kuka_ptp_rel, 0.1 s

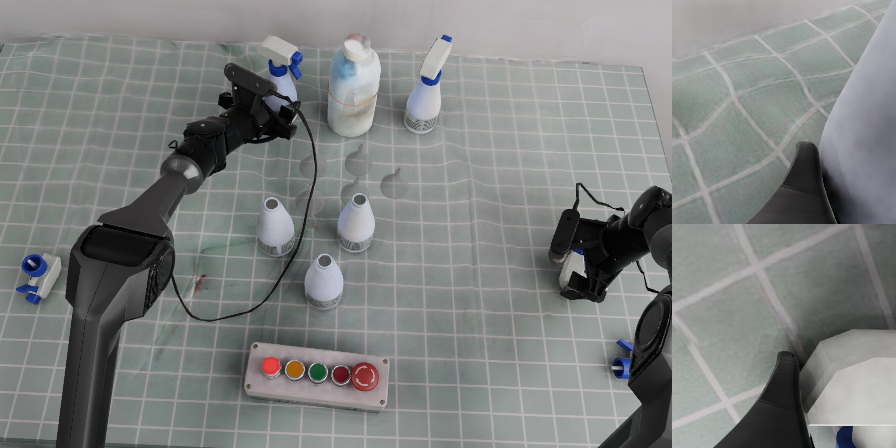R joints -23 112 -73 10 55 -90, 348 -389 15, 3 13 -99, 89 -46 -3, 74. L joints -14 144 -112 -97 16 106, 637 90 43, 78 -44 -44, -49 -87 0, 55. Camera -2 3 861, 44 -2 -90, 2 -100 3

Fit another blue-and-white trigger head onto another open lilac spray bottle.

R: PTP_REL {A1 -0.04, A2 0.08, A3 -0.08, A4 0.00, A5 0.01, A6 -0.41}
R: GRIP(63.3)
L: GRIP(44.4)
